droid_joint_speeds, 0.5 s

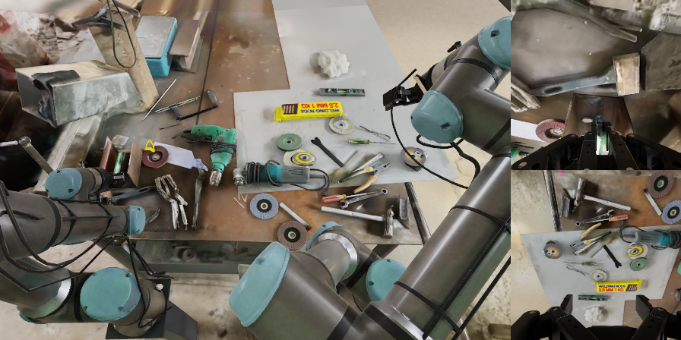R joints 45 -127 110 -94 -70 -41, 371 -389 434, 48 0 -88, 1 100 1, 87. L joints 89 -89 154 -190 -87 -5, 409 472 86, 58 5 -82, -9 100 0, 13. Camera -160 -17 969, 55 0 -83, -2 -100 -1

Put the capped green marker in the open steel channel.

[0.00, 0.00, 0.00, 0.00, 0.00, 0.00, 0.01, 0.01, 0.32, 0.01, -0.32, 0.00, 0.00, 1.00]
